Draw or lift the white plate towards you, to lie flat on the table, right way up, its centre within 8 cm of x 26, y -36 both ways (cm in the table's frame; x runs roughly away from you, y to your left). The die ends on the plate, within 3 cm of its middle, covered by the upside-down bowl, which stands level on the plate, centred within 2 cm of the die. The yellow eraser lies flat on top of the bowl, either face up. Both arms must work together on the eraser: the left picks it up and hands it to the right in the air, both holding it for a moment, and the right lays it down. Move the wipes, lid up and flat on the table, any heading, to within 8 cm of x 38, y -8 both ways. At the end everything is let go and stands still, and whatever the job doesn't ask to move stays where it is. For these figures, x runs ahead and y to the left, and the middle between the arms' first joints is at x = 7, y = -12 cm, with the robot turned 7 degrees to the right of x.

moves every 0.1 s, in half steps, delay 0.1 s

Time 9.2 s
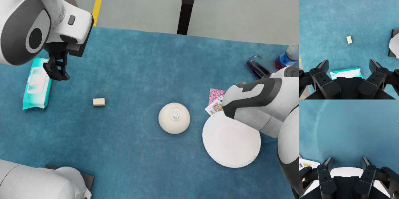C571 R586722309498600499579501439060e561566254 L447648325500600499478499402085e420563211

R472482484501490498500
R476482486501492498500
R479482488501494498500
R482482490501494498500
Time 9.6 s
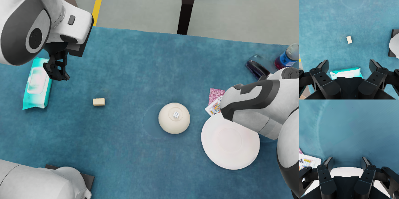C571 R584722308498600499580501440060e561565253 L447648325500600499478499402085e420563211

R482482490501494498500
R482484490501494498500
R482484490501494498500
R482484490501494498500
R482484490501494498500
R482484490501494498500
R484484492
R487486494
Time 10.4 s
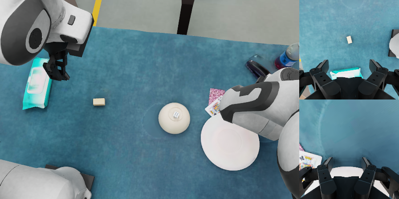C571 R583721307499600499582501443060e560565252 L447648325500600499478499402085e420563211

R492492497
R496496499
hold
hold
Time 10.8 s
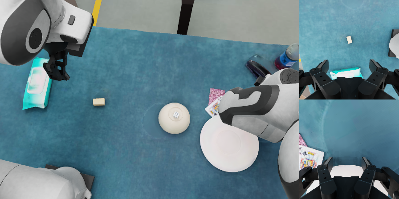C571 R582720307499600500583501444060e560564249 L447648325500600499478499402085e420563211

hold
R501488503
R503476507
R504440512500512500486
R505408513500520500486
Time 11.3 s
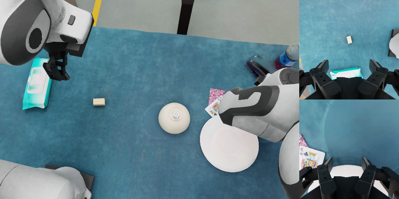C571 R582718307499600500582501443060e559563248 L447648325500600499478499402085e420563211

R497396512497536501487
R485396512499546502500
R468422505499552502500
R453452497499554502500
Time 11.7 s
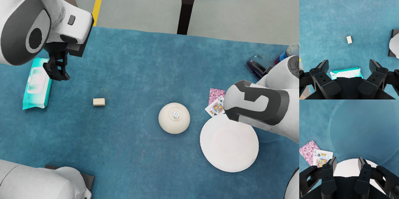C571 R581705310500600501571501430046e556559237 L447648325500600499478499402085e420563211

R443478491496556502500
R439494487494556501500
R437496489494556501500
R439494490496556502500
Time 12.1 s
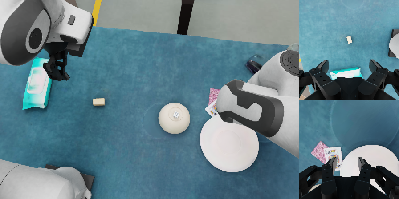C571 R573701310500600502549502413046e553557230 L447648325500600499478499402085e420563211

R439490490496556502500
R440488489496556502500
R439486490496556502500
R439486490496558502500
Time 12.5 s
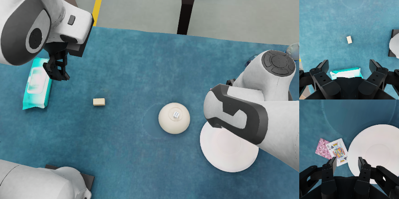C571 R564701310500600501522501403046e551557228 L447648325500600499478499402085e420563211

R436486491498558503500
R436486491498558503500
R435486490498558503500
R433486491498558503500
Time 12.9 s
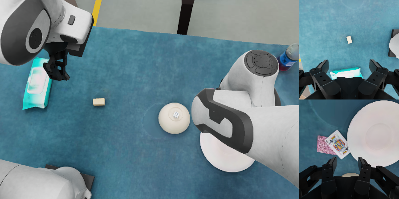C571 R555699310501600502494502400046e549556226 L447648325500600499478499402085e420563211

R433486491497560505500
R432486490498560506500
R432486490498560506500
R432486490497558505500
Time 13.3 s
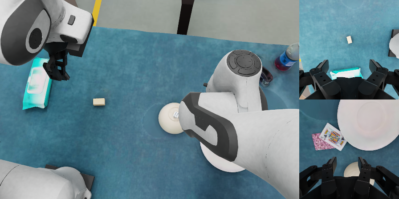C571 R546698310502600502466503406046e546556223 L447648325500600499478499402085e420563211

R432486490497558505500
R432486490497558505500
R432486493497560505500
R432486493497560505500
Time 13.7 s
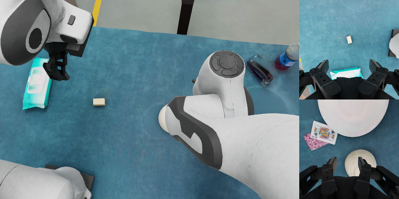C571 R537697309502600502440503420046e544556222 L447648325500600499478499402085e420563211

R450488495497542505500
R451486498497538505500
R455486499497538505500
R454486500496538507500
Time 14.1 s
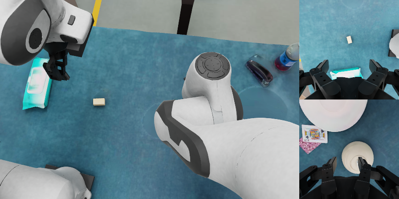C571 R531696308502600503424504435046e543556220 L447648325500600499478499402085e420563211

R461488500496528507500
R464488500496524507500
R466490501497524505500
R466490501495526504500
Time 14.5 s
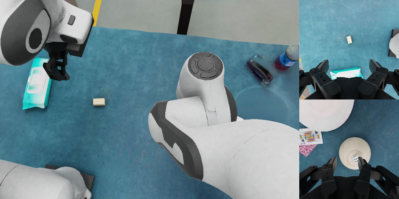C571 R527696308502600503416503446046e542556220 L447648325500600499478499402085e420563211

R464490500495526504500
R468490500495520504500
R471490500496520507500
R473490501496520507500
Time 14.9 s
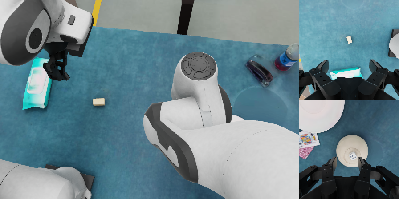C571 R524695308503600503411504455046e541556219 L447648325500600499478499402085e420563211

R477490502494516506500
R480490501495510504500
R482490502495506504500
R484492502495506504500
